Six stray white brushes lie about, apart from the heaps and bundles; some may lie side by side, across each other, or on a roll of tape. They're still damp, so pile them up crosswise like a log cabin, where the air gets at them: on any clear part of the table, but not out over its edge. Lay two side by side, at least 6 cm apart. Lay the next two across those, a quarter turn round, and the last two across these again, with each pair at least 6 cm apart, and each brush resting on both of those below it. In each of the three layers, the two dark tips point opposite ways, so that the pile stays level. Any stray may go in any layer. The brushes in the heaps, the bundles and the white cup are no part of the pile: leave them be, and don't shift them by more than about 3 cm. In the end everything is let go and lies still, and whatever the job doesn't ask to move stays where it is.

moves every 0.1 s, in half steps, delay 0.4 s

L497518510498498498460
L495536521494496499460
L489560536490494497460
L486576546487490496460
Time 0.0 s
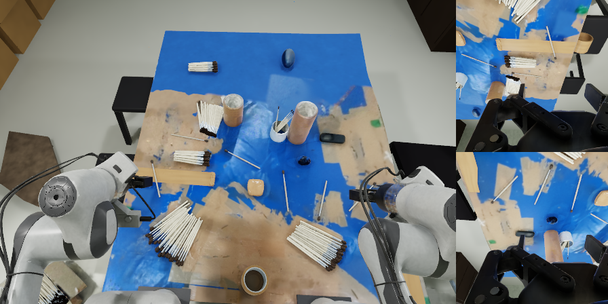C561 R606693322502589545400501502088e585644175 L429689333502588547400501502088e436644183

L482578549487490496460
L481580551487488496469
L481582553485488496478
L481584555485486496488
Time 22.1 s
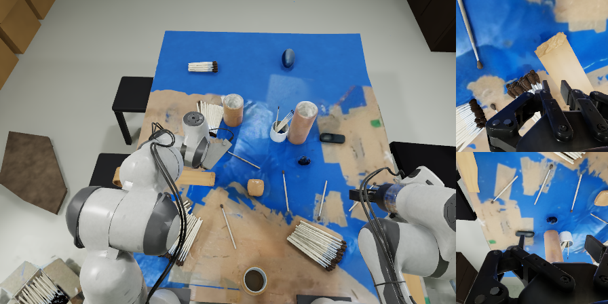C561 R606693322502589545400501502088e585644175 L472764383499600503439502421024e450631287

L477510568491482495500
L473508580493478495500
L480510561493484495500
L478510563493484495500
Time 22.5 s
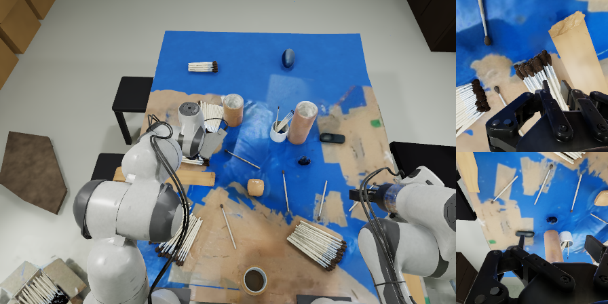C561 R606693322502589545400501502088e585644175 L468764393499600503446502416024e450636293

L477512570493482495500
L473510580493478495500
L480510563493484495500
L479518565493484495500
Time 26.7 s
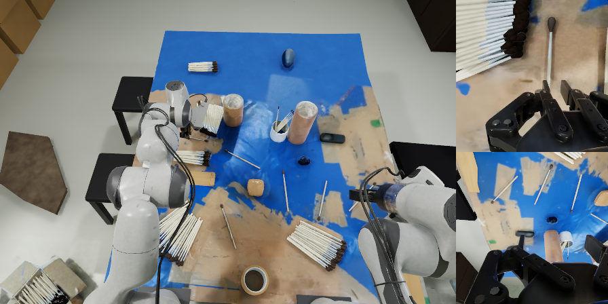C561 R606693322502589545400501502088e585644175 L452780429502600497479498402024e447671319

L500520514
L502516514
L502512512
L502508512
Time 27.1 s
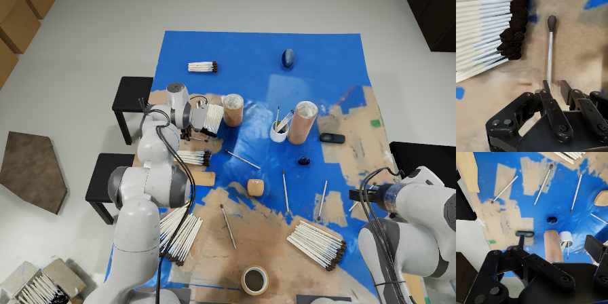C561 R606693322502589545400501502088e585644175 L452783429502600497479497402024e447673320

L500504512
L500504512
L500504512
L501504510
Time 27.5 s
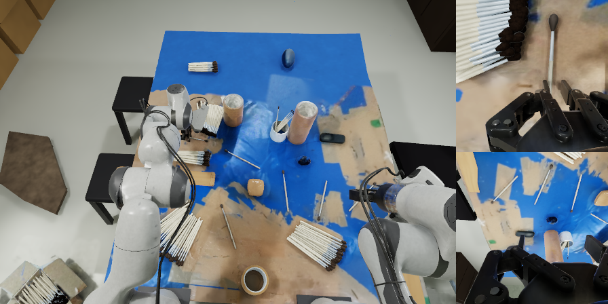C561 R606693322502589545400501502088e585644175 L452785429502600497479497402024e447673320

L501504506
hold
hold
hold
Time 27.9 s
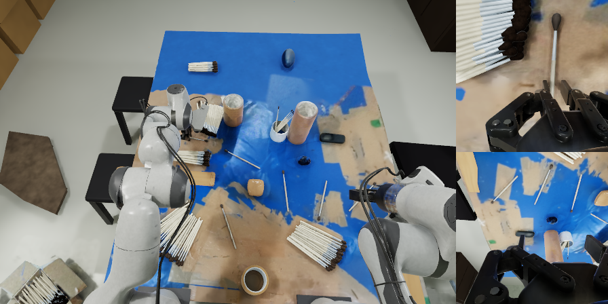C561 R606693322502589545400501502088e585644175 L452785430502600499479499402024e447674320

hold
L500500500500502500476
L500500500500502500476
L500500498500500500480
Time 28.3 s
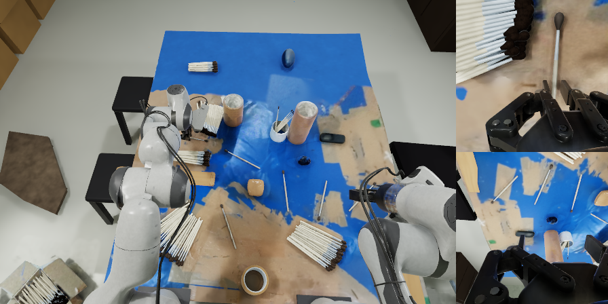C561 R606693322502589545400501502088e585644175 L452785430502600499479500402024e447674320

L500500498500500500489
L500480498500500500495
L500460498500500500495
L505422489498508500495
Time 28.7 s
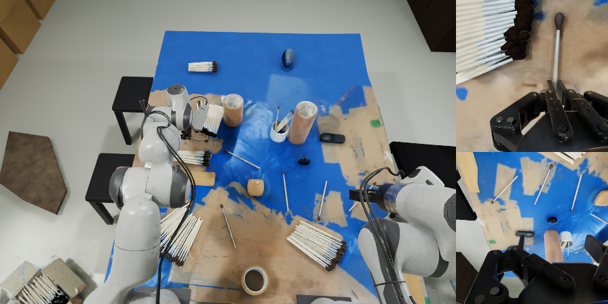C561 R606693322502589545400501502088e585644175 L452785431502600499478500402006e447674320

L509386479498514500495
L508400473496512503495
L506426467494508503495
L501462464494504503495
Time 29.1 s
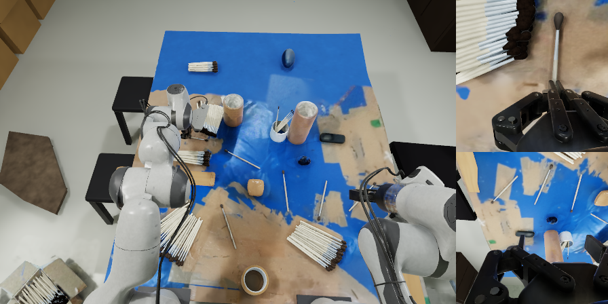C561 R606693322502589545400501502088e585644175 L452783432502600501478501403006e447672320

L495486462492502503495
L493492465492502503495
L494490469494502503495
L494486473494502503495
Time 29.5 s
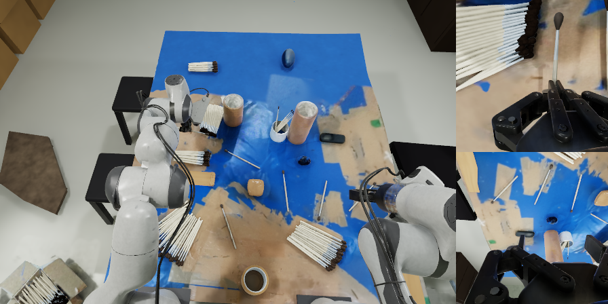C561 R606693322502589545400501502088e585644175 L454772433503600502473503404006e447668318

L495486478
L498490486
L499498494
hold
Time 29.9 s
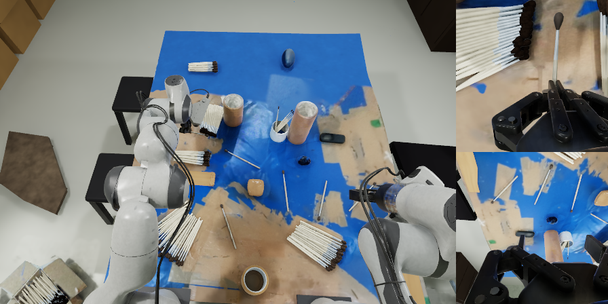C561 R606693322502589545400501502088e585644175 L454772431503600500473501404006e447666317

L500506502
L499506504
L499502506
L499502506
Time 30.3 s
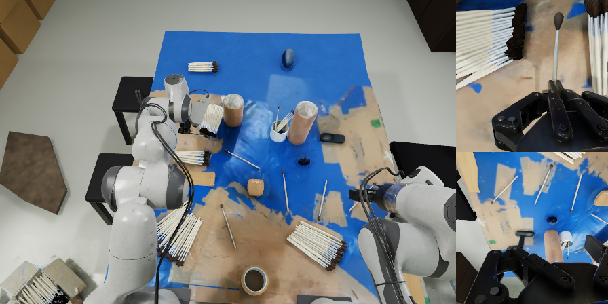C561 R606693322502589545400501502088e585644175 L453770428502600499472499404006e447664316

L499502506
L499502506
L499502506
L499502506
L516502482502506502495
L535502457502512502495
L549502433502518500495
L545496433500516500495
L542490424500518500495
L541486418502520500495
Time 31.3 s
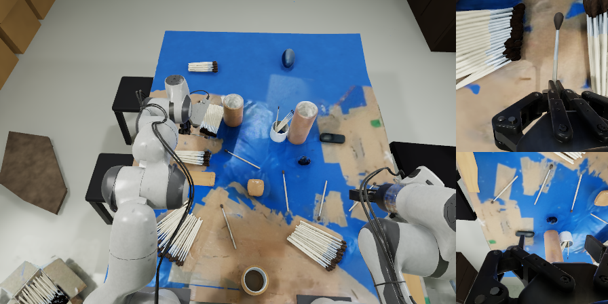C561 R606693322502589545400501502088e585644175 L454771427501600498470499405006e448662315

L546488407502522498495
L536488420502516498495
L535488417502518500495
L537488414502518500495
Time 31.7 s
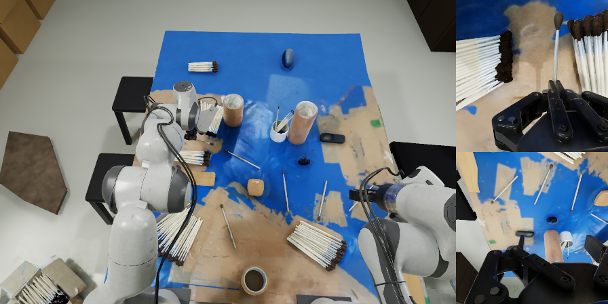C561 R606693322502589545400501502088e585644175 L461772420501600498463498407006e451658312

L544488407502522500495
L534488423502518500495
L536488422502518500495
L536488420502518498495
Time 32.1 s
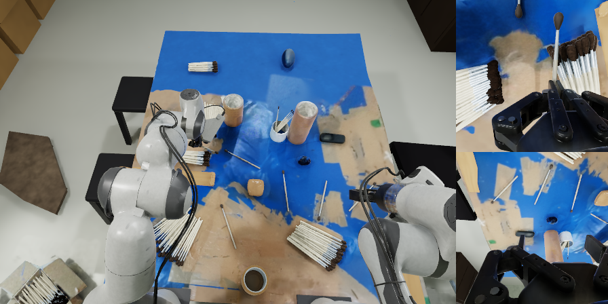C561 R606693322502589545400501502088e585644175 L468772410501600498455498411006e452650307

L541488414502520498495
L531488429504516499495
L532488427504518499495
L536488422504518499495
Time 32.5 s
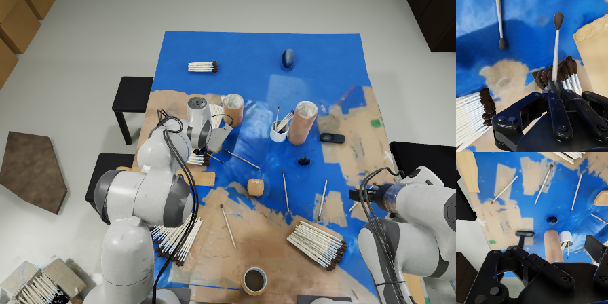C561 R606693322502589545400501502088e585644175 L475772399500600497447498415006e454644302

L543488415502520498495
L533488431502516498495
L533486429504518499495
L532486427504518499495
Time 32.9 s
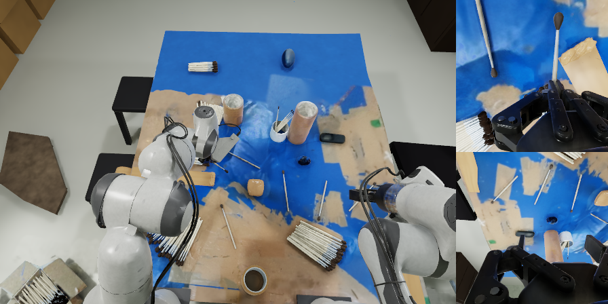C561 R606693322502589545400501502088e585644175 L483772388500600497439498421006e455639296

L539488418504520499495
L531486433504516497495
L533486433504516497495
L533486431504518497495
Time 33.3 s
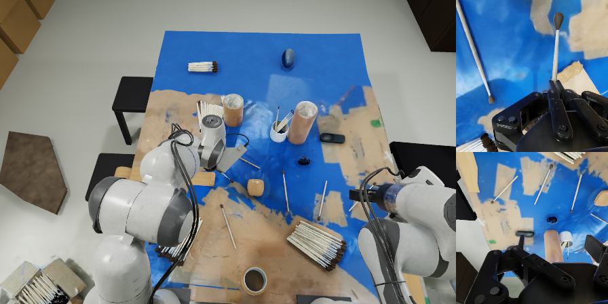C561 R606693322502589545400501502088e585644175 L489772378500600497432498427006e456636291

L540488424504520497495
L532488437504516499495
L534486435504516499495
L535486433504518497495
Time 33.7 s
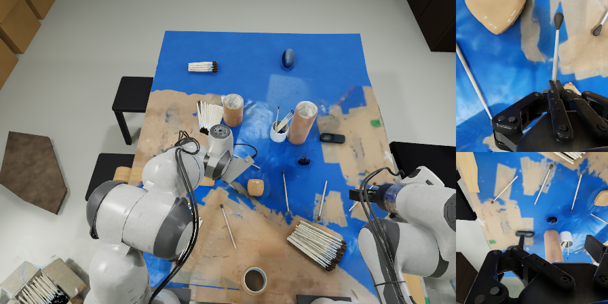C561 R606693322502589545400501502088e585644175 L496772367500600497425498433006e457633286

L540486424504518497495
L530488439504514497495
L532486437504516497495
L536486435504518497495
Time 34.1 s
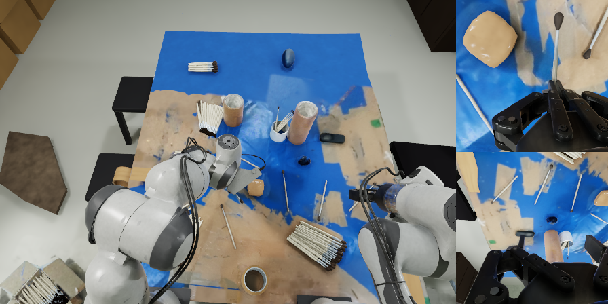C561 R606693322502589545400501502088e585644175 L503772357500600496419498441006e458630282

L541488428504520497495
L533488443504516497495
L532494441504516497495
L534500439504516497495
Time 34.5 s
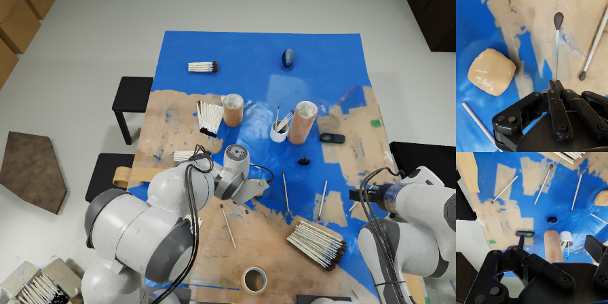C561 R606693322502589545400501502088e585644175 L509772348500600496415498447006e459628278

L539506434504518497495
L533504445504514497495
L523518463504512497495
L511528478504508499495
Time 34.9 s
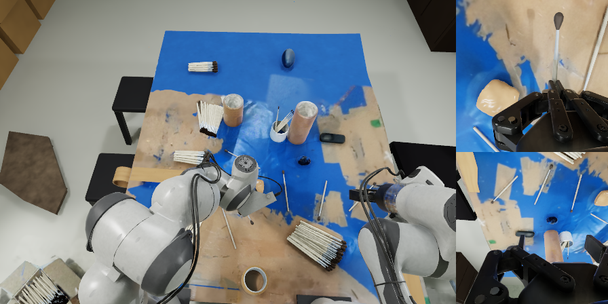C561 R606693322502589545400501502088e585644175 L516772337500600496410498456006e461627275

L507536489504506499495
L509540493
L510538497502502498495
L510532499
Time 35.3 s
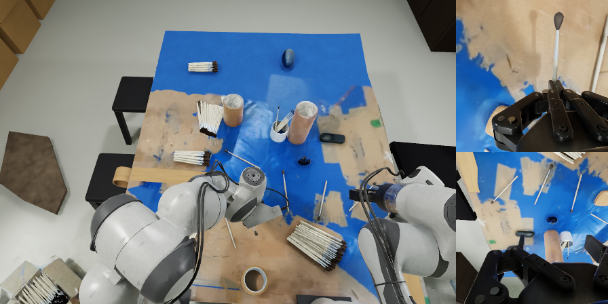C561 R606693322502589545400501502088e585644175 L520775329499600497406498465006e463627274

L508528501
L508524503502500498495
L508518503
L507518505
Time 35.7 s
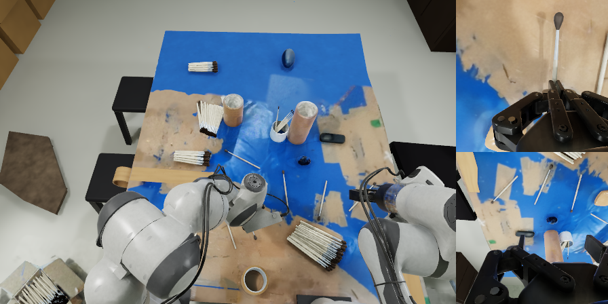C561 R606693322502589545400501502088e585644175 L521780327499600497405498468006e464629276

L507518507
L505516509
L505512509
L506508511
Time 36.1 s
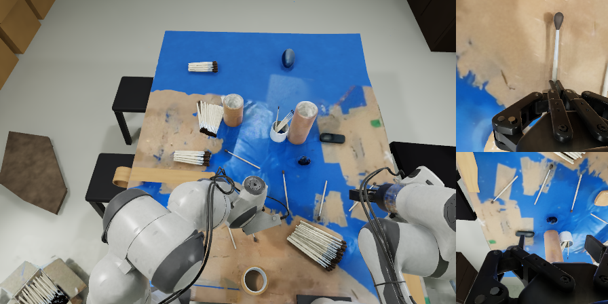C561 R606693322502589545400501502088e585644175 L521783326499600497405498469006e466630278

L504504512
L504502514
L504502514
L504502512
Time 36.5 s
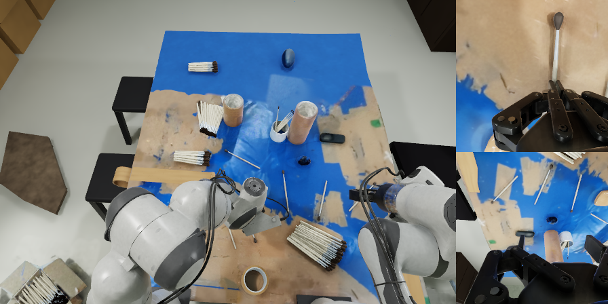C561 R606693322502589545400501502088e585644175 L521785326500600496405498470006e466631279

L505502507
L505502505
L505502503
hold
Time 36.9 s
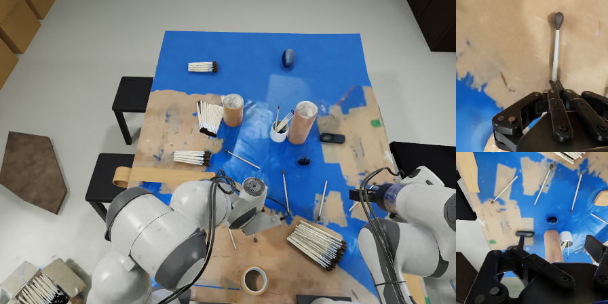C561 R606693322502589545400501502088e585644175 L521785327500600497405499469006e466631279

hold
hold
hold
hold
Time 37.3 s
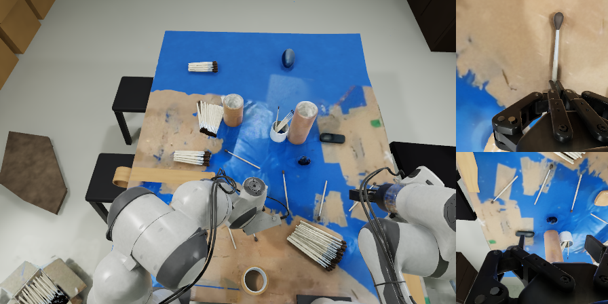C561 R606693322502589545400501502088e585644175 L522785327500600498405499468006e467631279

L498498498500500500519
L498496498500500500519
L500474500500500500517
L500454500500502500507
L523430517500508500500
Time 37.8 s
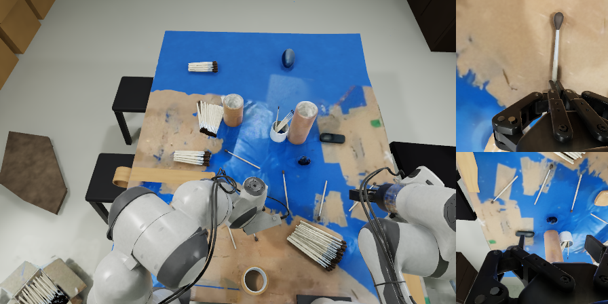C561 R606693322502589545400501502088e585644175 L522785328500600498405499468007e467632279

L544412530500514502500
L562424542500518502500
L573446547498518502500
L573470547496520503500
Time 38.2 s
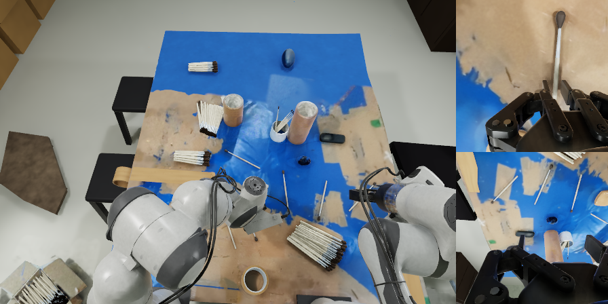C561 R606693322502589545400501502088e585644175 L523783329501600499405500468024e467631278

L555490533496516503500
L559504536494516503500
L564508542494518503500
L573508549496518503500
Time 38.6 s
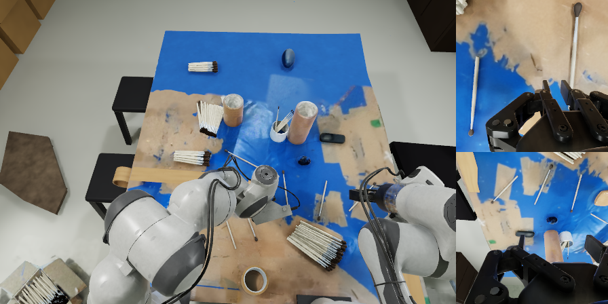C561 R606693322502589545400501502088e585644175 L533772337501600501403501475024e467631277

L562506540496516503500
L564508540496516503500
L568506543494518503500
L571506549494518503500
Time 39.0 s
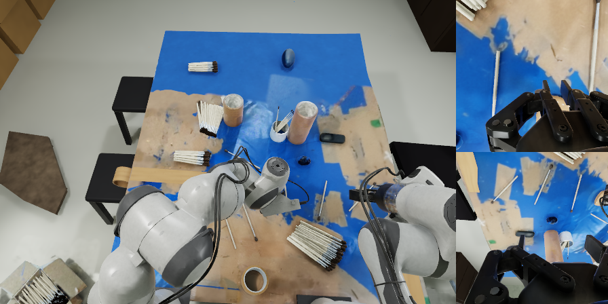C561 R606693322502589545400501502088e585644175 L541772343501600502402501480024e470634281

L562504542494516503500
L555512537496514503500
L546516530496514503500
L540518525496512503500
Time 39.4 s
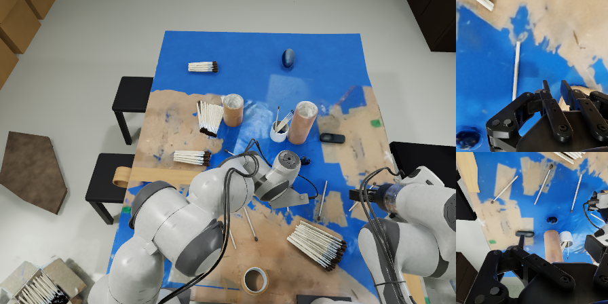C561 R606693322502589545400501502088e585644175 L552772351500600502401501487024e476640286

L535518519494512503500
L528514516494510503500
L522510513494510503500
L520508511496508503500
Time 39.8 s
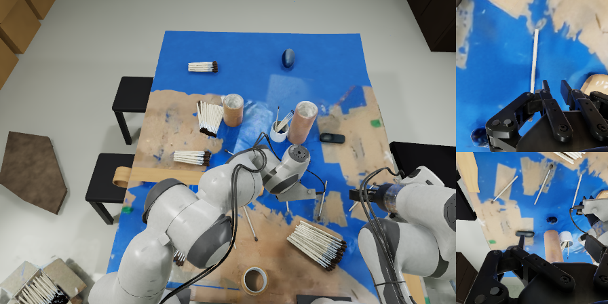C561 R606693322502589545400501502088e585644175 L559774356500600503400501492024e480646290

L517506510496508503500
L515506508496508503500
L515506508494508503500
L509504505494508503500
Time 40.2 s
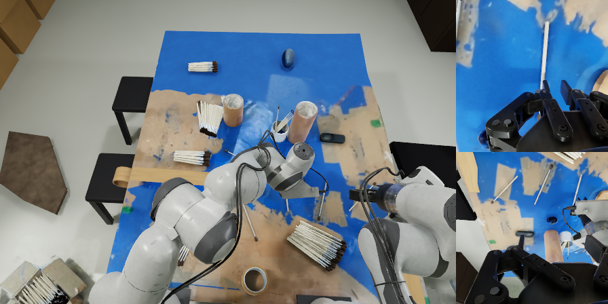C561 R606693322502589545400501502088e585644175 L562775358500600503400500494024e482650292

L506502501494506503500
L502502498496506503500
L499500496496506503500
L499500494496506503500
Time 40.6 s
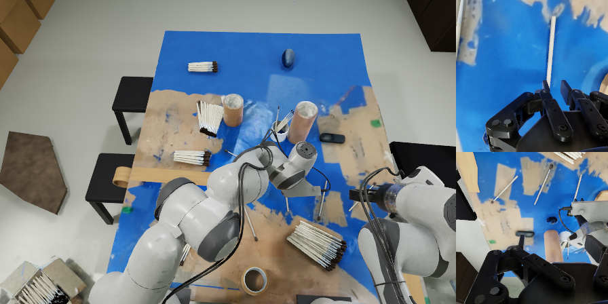C561 R606693322502589545400501502088e585644175 L565776360500600503400500495024e484653293

L499498494494504501500
L499498496
hold
L501500496
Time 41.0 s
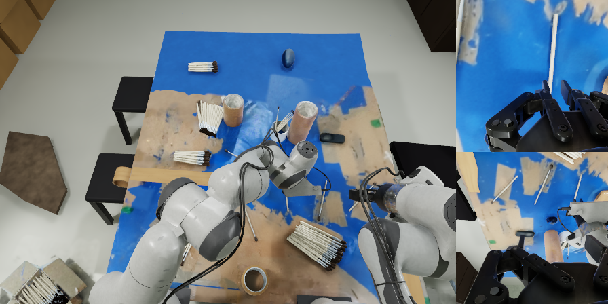C561 R606693322502589545400501502088e585644175 L565777361500600503400500496024e484654294

L501500496
L501500496
hold
hold
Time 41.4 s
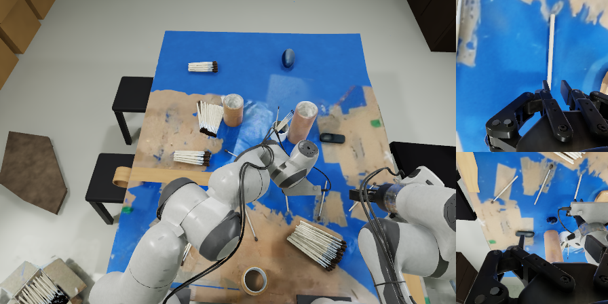C561 R606693322502589545400501502088e585644175 L565776361498600502400498498024e484654294

hold
hold
hold
hold
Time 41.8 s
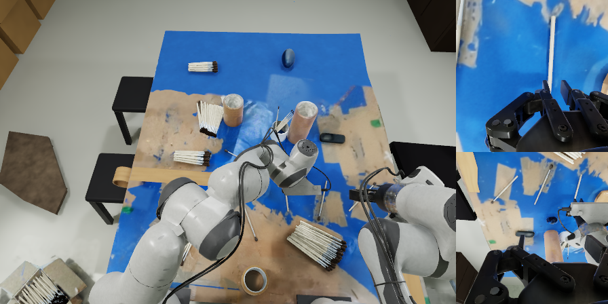C561 R606693322502589545400501502088e585644175 L565777360499600500400499498024e484654294

L500516498
L500526498
L500532498
L502532500
L505528505
L507524509
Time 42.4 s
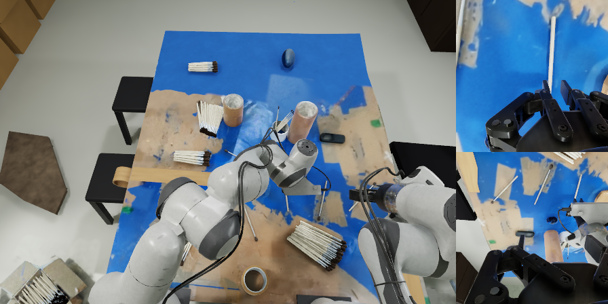C561 R606693322502589545400501502088e585644175 L565777360499600500400499498024e484654294

L510522511506500497500
L508516511506502497500
L508516511506502497500
L508518511506502497500
